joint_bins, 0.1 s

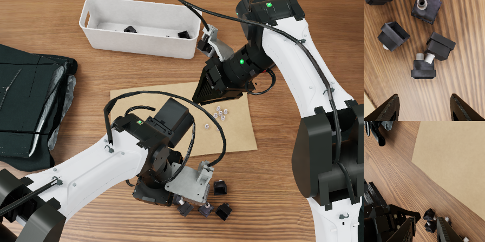R joints 15 135 123 -82 -45 -14, 401 -25 157, -22 67 -71, 35 -63 -70, 22. L joints -37 103 65 -49 9 69, 245 41 66, -5 -16 -99, -97 25 1, 46. Camera 6 -7 910, 42 2 -91, 1 -100 -2

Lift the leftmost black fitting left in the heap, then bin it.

128 128 128 128 128 128 65 124 131 130 128 123 124 129
